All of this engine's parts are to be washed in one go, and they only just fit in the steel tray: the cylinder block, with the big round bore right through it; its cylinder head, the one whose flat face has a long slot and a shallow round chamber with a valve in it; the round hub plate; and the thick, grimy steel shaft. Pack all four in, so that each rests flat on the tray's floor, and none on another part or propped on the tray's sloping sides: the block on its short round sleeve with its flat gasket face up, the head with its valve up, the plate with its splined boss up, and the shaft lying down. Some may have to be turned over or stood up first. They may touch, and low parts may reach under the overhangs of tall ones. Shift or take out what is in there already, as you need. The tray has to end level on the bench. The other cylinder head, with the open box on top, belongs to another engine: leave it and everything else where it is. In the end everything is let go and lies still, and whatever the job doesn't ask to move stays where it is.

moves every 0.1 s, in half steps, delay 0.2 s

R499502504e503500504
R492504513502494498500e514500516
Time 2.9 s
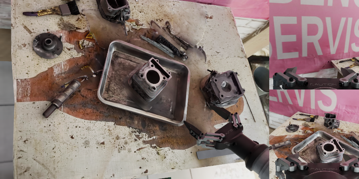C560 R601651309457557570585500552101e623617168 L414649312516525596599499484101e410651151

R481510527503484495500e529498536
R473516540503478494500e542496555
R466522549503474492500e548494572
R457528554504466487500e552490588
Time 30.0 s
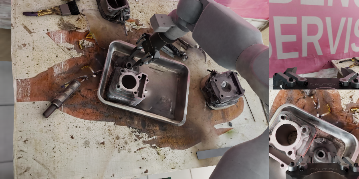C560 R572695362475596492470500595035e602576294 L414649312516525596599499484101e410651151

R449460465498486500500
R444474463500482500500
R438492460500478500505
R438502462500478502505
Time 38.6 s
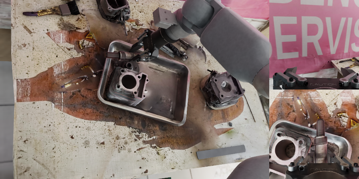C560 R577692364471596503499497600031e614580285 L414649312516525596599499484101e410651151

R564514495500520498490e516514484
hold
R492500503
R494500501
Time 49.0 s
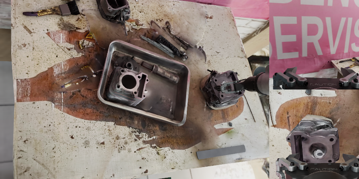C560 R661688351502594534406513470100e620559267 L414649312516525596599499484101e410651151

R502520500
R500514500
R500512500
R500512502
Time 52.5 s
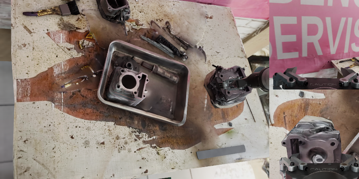C560 R653676348501595531405511471091e614549263 L414649312516525596599499484101e410651151

R427480514506510499490
R427488512506508499490
R425488514506508499490
R427490514506510499490
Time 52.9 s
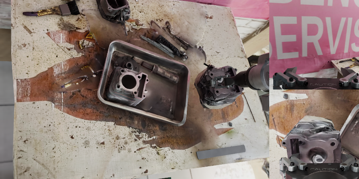C560 R640675346505595531403511480091e609542261 L414649312516525596599499484101e410651151

R427492514506510499490
R427492514506508499490
R427492514506508499490
R429494514506510499490
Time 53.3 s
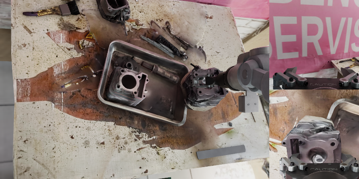C560 R627678344508595531401511489091e606539261 L414649312516525596599499484101e410651151

R431494513506508497490
R456490518506502497490
R462488519506502499490
R466488519508506499490
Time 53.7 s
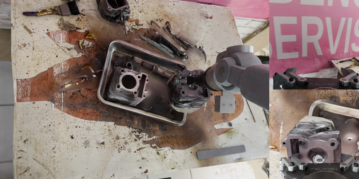C560 R614680342510595530401512497091e602538263 L414649312516525596599499484101e410651151

R458488518506504499490
R466488519506504499490
R475486522506502497490
R479486521506500499490
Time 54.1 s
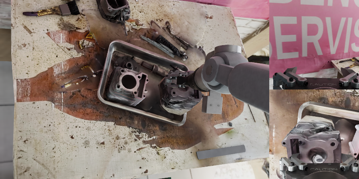C560 R607682341512595529401512502091e600537265 L414649312516525596599499484101e410651151

R481484523506500499490
R485484522508502499490
R485484524508500499490
R485484522506500499490
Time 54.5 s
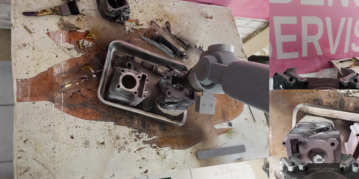C560 R604682340512595529401512504091e598537266 L414649312516525596599499484101e410651151

R487484522506500497490
R487484522506500497490
R489484524506500499490
R493482523506500499490
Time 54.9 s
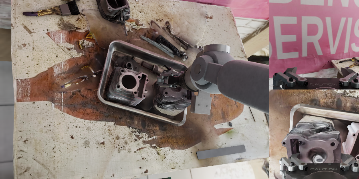C560 R602683340513595529401512505091e597537267 L414649312516525596599499484101e410651151

R497482525508500499490
R497482525508498499490
R497482525506498499490
R497482523
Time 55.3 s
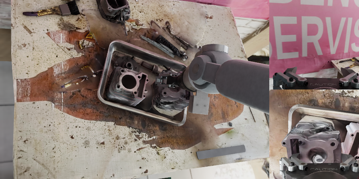C560 R601683340513595529401512506091e597537267 L414649312516525596599499484101e410651151

R499484520
R500488514
R501494508
R501496504
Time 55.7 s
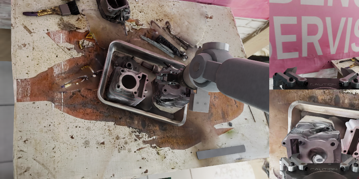C560 R601681342513594531401512505091e597537267 L414649312516525596599499484101e410651151

hold
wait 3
R500520500
R500536500496500501490
R501538494494502501490
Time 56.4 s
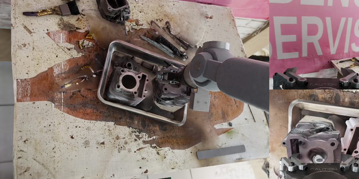C560 R601681343513594532401512505091e597537267 L414649312516525596599499484101e410651151

R501532494
R500526498
R499524496
R499522496
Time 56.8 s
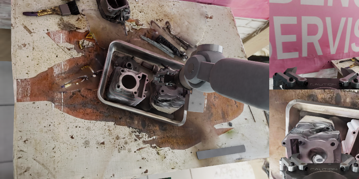C560 R601687343514594530401513505091e597540271 L414649312516525596599499484101e410651151

R502518498
R502514498
R501512496
R499514496
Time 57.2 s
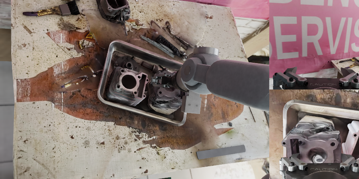C560 R601690343514594530401513506091e597542274 L414649312516525596599499484101e410651151

R499514496
R499514496
R499508496
R501506496
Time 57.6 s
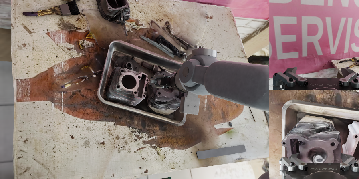C560 R601692343514594530401512506091e598543275 L414649312516525596599499484101e410651151

R501504496
R501504496
R499504496
R499504496
R499504496
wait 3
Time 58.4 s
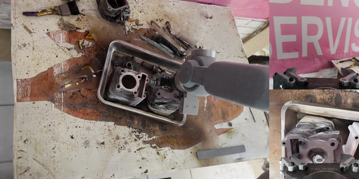C560 R601693343514594530401512506091e598544275 L414649312516525596599499484101e410651151

hold
R500500500500500502514
R500500500500500502511
R500500500500500500509
R498508488
R499506490
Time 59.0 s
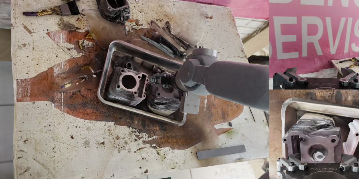C560 R601692344513594531401512506099e598544275 L414649312516525596599499484101e410651151

R499504492
R499504494
R497484492
R495462491
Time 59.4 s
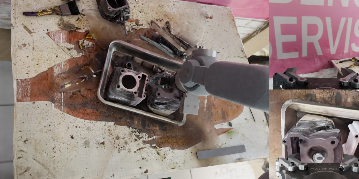C560 R601693343513594530401512506100e598543274 L414649312516525596599499484101e410651151

R490440503
R489434510
R488420530
R486410544
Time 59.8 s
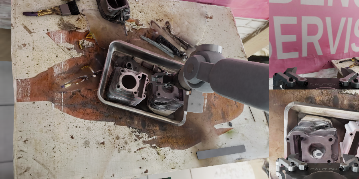C560 R600685342513595529401512506100e597539270 L414649312516525596599499484101e410651151

R482400563
R482400563
R484404559
R486406556
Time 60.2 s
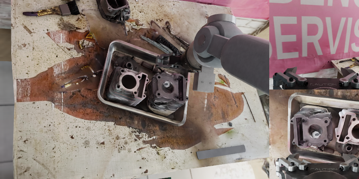C560 R596667349513595528401512506100e592532264 L414649312516525596599499484101e410651151

R488426546e459480497
R491444538e458482502
R500472518
R503490508
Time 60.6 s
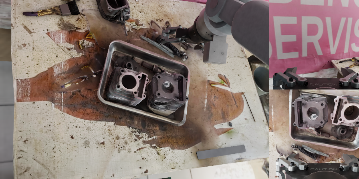C560 R593651359513595530401512505100e586529262 L414649312516525596599499484101e410651151

hold
hold
hold
hold
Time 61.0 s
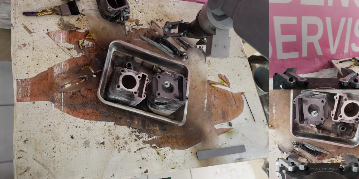C560 R593649360513594530401512506100e584528262 L414649312516525596599499484101e410651151

hold
hold
hold
hold
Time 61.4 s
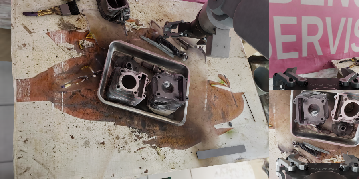C560 R593649360513594530401512506100e584528262 L414649312516525596599499484101e410651151

hold
hold
hold
hold
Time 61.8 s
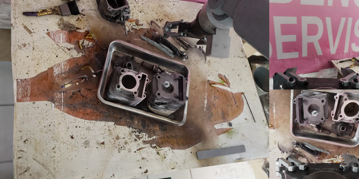C560 R593649360513594530401512506100e584528262 L414649312516525596599499484101e410651151

hold
hold
hold
hold
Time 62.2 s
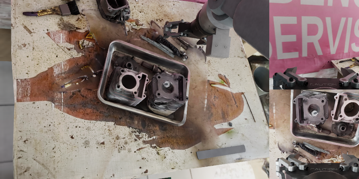C560 R593649360513594530401512506100e584528262 L414649312516525596599499484101e410651151

done
